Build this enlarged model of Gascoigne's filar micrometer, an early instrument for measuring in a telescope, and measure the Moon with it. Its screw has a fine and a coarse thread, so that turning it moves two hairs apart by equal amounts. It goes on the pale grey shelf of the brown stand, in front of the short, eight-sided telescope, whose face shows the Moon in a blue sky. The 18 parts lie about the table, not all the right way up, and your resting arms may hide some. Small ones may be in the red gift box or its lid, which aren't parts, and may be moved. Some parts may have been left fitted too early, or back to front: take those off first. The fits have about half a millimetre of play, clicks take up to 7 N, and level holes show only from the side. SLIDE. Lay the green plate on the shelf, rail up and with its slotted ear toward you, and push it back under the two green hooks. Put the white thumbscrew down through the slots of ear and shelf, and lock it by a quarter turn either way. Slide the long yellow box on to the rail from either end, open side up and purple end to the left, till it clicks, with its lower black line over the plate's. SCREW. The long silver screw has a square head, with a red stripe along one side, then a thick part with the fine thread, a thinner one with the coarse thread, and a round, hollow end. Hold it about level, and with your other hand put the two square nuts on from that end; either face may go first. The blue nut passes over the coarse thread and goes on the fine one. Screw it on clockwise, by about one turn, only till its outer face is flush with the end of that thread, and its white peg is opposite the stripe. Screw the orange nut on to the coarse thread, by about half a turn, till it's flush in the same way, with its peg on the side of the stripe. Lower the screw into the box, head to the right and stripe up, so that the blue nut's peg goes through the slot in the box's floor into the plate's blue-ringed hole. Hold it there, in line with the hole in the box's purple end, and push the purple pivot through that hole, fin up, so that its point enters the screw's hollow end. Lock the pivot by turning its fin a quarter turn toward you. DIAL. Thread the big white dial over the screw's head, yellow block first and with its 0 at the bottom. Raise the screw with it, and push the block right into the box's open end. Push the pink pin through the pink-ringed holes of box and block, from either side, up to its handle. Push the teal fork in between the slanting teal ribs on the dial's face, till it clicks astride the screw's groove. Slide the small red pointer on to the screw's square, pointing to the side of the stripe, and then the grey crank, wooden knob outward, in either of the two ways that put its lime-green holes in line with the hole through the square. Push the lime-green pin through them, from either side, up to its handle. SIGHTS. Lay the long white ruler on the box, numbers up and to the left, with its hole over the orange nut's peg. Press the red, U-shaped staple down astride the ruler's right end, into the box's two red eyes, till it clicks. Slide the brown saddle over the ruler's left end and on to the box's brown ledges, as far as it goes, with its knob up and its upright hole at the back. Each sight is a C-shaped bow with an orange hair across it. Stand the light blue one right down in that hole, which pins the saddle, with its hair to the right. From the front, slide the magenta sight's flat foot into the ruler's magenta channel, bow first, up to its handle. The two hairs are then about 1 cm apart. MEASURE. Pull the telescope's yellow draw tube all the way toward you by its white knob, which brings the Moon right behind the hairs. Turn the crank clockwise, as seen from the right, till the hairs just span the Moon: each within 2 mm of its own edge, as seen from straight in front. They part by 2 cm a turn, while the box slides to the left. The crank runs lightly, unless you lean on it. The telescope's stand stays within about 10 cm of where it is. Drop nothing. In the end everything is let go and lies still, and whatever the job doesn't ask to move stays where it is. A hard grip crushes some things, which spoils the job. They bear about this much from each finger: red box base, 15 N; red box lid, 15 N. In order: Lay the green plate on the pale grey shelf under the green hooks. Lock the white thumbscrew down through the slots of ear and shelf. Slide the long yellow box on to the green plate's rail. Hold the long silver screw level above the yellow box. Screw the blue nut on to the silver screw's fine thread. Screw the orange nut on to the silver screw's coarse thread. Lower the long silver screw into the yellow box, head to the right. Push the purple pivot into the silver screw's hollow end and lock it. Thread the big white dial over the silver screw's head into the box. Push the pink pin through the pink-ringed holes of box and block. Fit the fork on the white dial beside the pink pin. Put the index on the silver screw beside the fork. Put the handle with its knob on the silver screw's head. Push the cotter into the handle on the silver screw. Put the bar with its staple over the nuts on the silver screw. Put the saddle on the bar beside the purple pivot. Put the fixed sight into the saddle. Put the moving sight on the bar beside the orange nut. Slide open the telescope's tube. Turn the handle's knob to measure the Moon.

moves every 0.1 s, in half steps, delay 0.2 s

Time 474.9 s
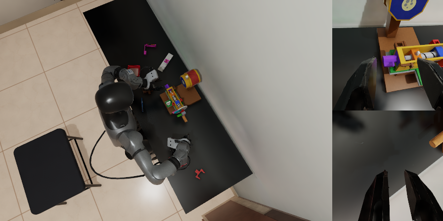C574 R528792291522588541503457590020e491727245 L496777367583552519531485406049e422769381

R507508475491510498500 L501500534497486503500
R507508472491512498500 L501506537498484506500
R508510468490514497500 L500510544496480507500e497482510
R509510466488514498500 L499512546498480509500e496480512
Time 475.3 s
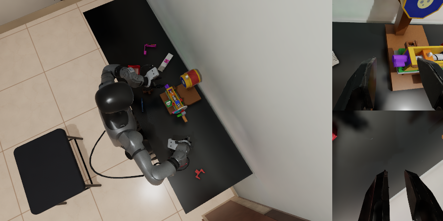C574 R529794287526590535509462592020e490727244 L495779371578558523538484409049e422767382

R509510466488514498500 L499512543496482507500
R508508471491512498500 L501510537496486505500
R508508471490514497500 L501510540499484504500
R508508471490512497500 L500512541501484506500
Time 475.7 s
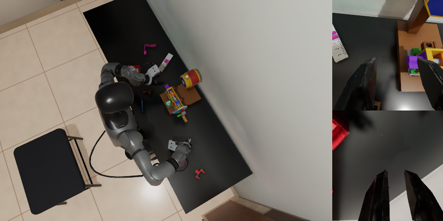C574 R530795284528591529514466593020e490726244 L495782376573562528546485413049e422765383

R508510468488514498500 L499514543499482507500
R508510468488512498500 L499512543499482507500
R509508466488514498500 L500512541498482506500
R508508468488512498500 L500512541499484504500
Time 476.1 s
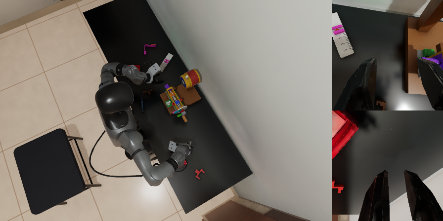C574 R531796280531592523520470593020e489726244 L494785381568566532553486416049e422765383

R506508474491510498500 L501506534500486503500
R506508474491510498500 L502506535500486503500
R507508472491510498500 L501508537499486504500
R507508469488512498500 L500512544501482506500
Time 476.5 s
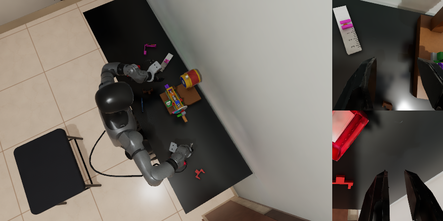C574 R533797276533593516526474593020e489726244 L493789385562570535559487420049e422765383

R507508469488512498500 L499512543501482506500
R508508468488514498500 L500512544501482506500
R507510469488512498500 L499510546501482506500
R503508477491508498500 L501504537500486503500
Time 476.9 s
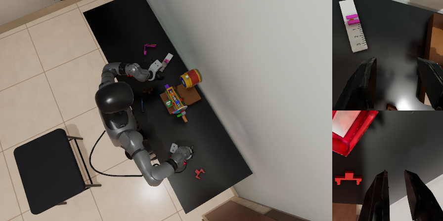C574 R534798272535593509533479592020e489727244 L493793389556574538566489425049e424766383

R506508477491508498500 L499504536500486503500
R506508474491510498500 L500506538502486504500
R507510469488512498500 L500508541501484506500
R508510468488512498500 L500510544501484506500
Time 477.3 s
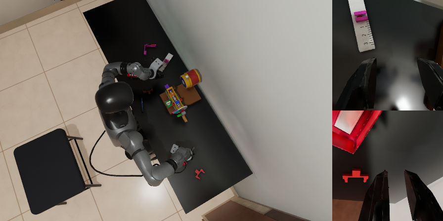C574 R535799269536593504537482591020e489727244 L492795393551576540570491429049e425766383

R508510468488512498500 L497510544501484506500e518512494
R509508466490512497500 L497510544501482506500e518516491
R507506475491510498500 L500502538503486503500
R507506475491508498500 L499498543503484503500
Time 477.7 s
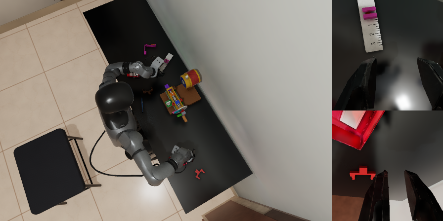C574 R536800266537593498542485589020e490728244 L492800397544580542575493434049e427767383

R506508474490510497500 L500502541502486504500
R507508469490510497500 L500504541502484504500
R507508472488510498500 L497508539501486506500e518510494
R506506474490508500500 L497506536500486503500e519512492
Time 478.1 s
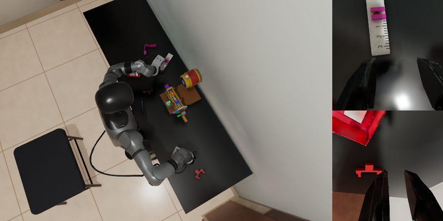C574 R537801262538592492547488587020e490728244 L492802401538581544579496439049e429769382

R506506474491508498500 L498502537500486503500
R507504475491508498500 L498496540503486503500
R506506477491508498500 L499498533502488501500
R505504481491506498500 L498498527502490501500
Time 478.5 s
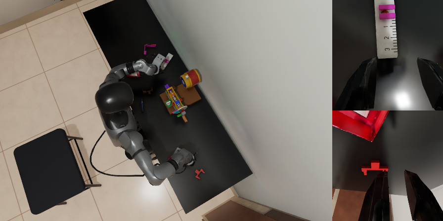C574 R537802260538592487552491585020e491729244 L491805405532583545583498444049e432770381

R506504479493506496500 L500494518503494500500e513508493
R505504478491506498500 L503490515e513512490
R505504478491506498500 L503486515
R505504478491506498500 L498484522504494498500
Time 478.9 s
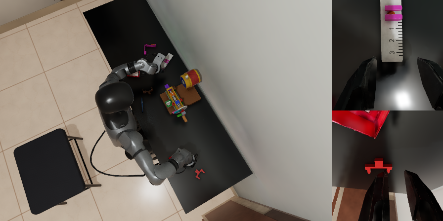C574 R538802258538591483555493583020e491730244 L491807406529584546584500446049e433771380

R504504480491504498500 L499488517
R504504480493504499500 L502490510
R505502481493504499500 L501494506
R506504479491504498500 L502496504e508510491
